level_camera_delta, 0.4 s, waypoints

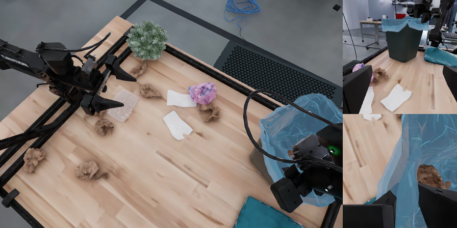R 253 505 96, -24 90 38, 84 -1 54, 17. L -133 527 306, 95 2 -31, -31 -5 -95, 80. Camera 710, -1 91 41, 100 1 0

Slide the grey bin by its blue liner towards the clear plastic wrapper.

R343500501500517501483 L500500500500500500500
